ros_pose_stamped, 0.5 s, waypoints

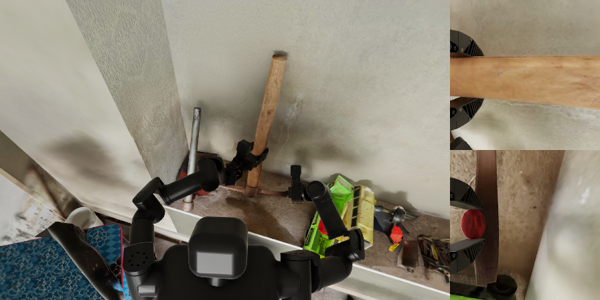R 457 -382 72, 30 -22 -93, -8 -98 20, 42. L 571 -177 345, 74 -60 -30, -61 -79 7, 48. Camera -125 -18 1387, 55 1 -84, 1 -100 0
right_pose: {position: {x: 0.4569, y: -0.3825, z: 0.0724}, orientation: {x: 0.982, y: -0.022, z: 0.155, w: 0.107}}
right_gripper: {position: 0.0425}
left_pose: {position: {x: 0.5711, y: -0.1766, z: 0.3448}, orientation: {x: 0.768, y: -0.240, z: 0.551, w: 0.220}}
left_gripper: {position: 0.0483}

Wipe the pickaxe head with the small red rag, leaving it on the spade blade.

right_pose: {position: {x: 0.4569, y: -0.3559, z: 0.0639}, orientation: {x: 0.983, y: -0.023, z: 0.153, w: 0.102}}
right_gripper: {position: 0.0317}
left_gripper: {position: 0.0048}
